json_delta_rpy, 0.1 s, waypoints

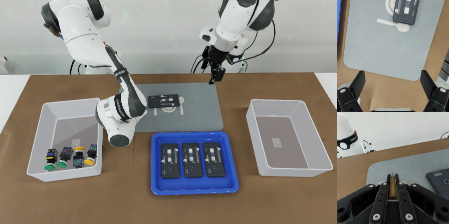R 361 -173 36, -92 2 -40, 8 98 -16, 11. L 380 165 194, -2 -17 -99, -97 -24 6, 87. Camera 1037 -33 853, -58 3 -81, 3 100 2

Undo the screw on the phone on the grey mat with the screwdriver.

{"right": {"position": {"x": -0.2, "y": 0.3, "z": -16.6}, "rotation": {"roll": 0.2, "pitch": -0.2, "yaw": 0.1}, "grip": 0.00}, "left": {"position": {"x": 0.1, "y": -0.6, "z": 0.8}, "rotation": {"roll": -0.1, "pitch": -0.1, "yaw": 0.1}}}
